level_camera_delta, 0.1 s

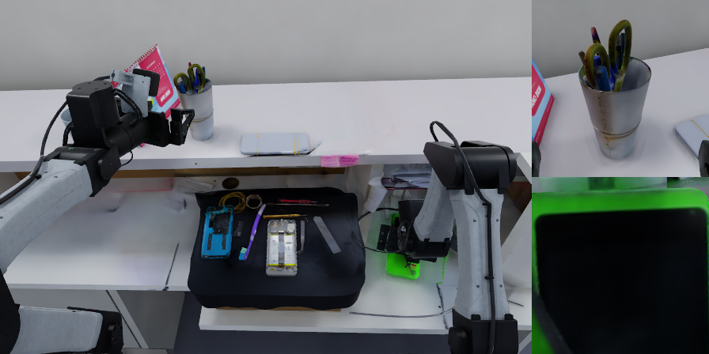R 349 836 637, 20 77 61, 95 0 -31, 98. L -209 400 643, 38 19 91, 92 -1 -38, 98. Camera 872, -2 67 74, 100 3 0

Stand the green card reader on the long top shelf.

R496502498499497500501 L500500500500500500501
